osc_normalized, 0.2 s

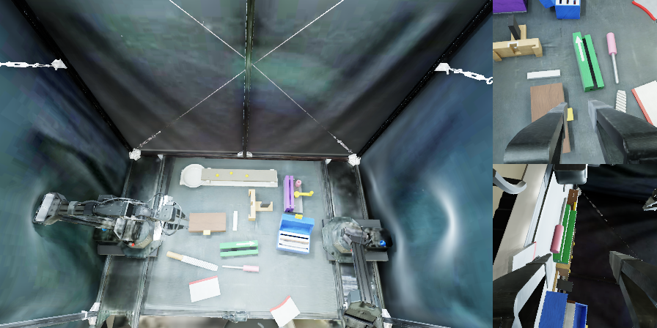R -361 -159 62, 57 81 -10, -6 17 98, 50. L -4 209 302, -2 -76 -65, -100 4 -1, 18. Camera -218 -1 1239, 44 -1 -90, 2 -100 2

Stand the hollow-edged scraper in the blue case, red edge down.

[-0.034, -0.008, -0.010, 0.071, 0.032, 0.016, -0.60, 0.000, 0.000, 0.000, 0.000, 0.000, 0.000, 0.42]
